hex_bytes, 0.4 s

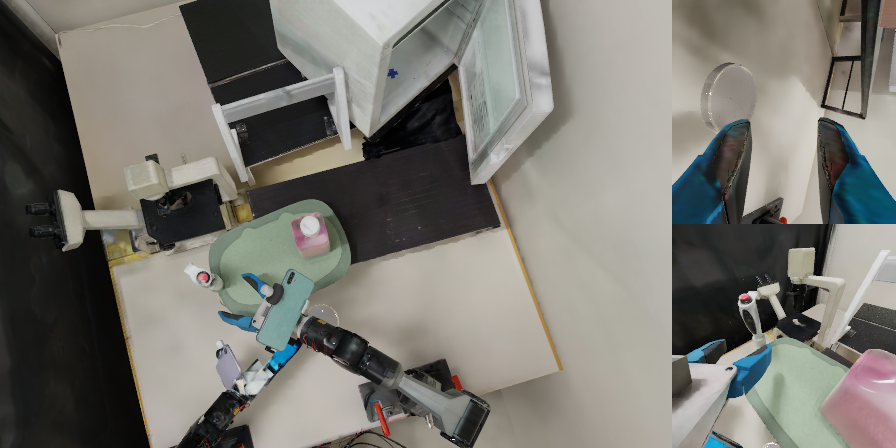R -224 1224 95, -81 39 43, 47 0 88, 80. L -98 1417 2, 58 45 68, 29 -89 34, 48. Camera 1534, 0 98 20, 100 0 0

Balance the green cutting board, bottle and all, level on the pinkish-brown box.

8087FD7FE8008008006D8800800800800800800A82
